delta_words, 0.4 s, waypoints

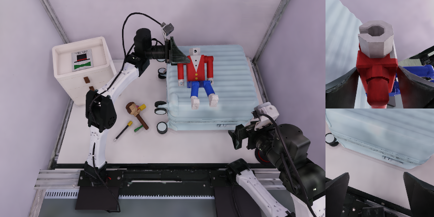R 253 631 301, -30 38 88, 94 -4 34, 84. L 76 611 607, 100 1 0, 1 -79 -61, 56. Camera 971, -3 85 52, 100 4 0

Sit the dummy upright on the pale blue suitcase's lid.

R left 6 down 9 near 3 tipnear 3 ccw 1 tipleft 1 open 1 L left 3 up 27 near 26 tipaway 26 tipright 1 close 41
